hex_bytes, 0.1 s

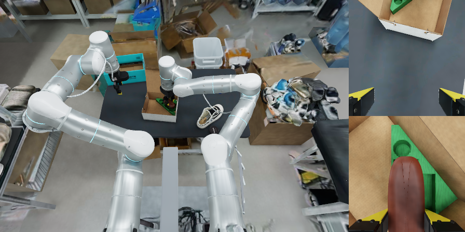R -60 1170 858, 0 100 0, 72 0 70, 43. L -409 996 857, 0 100 0, 12 0 -99, 85. Camera 1266, -2 85 53, 100 2 0

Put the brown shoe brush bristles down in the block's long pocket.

8097FA827800800800FFF80080080080080080000E
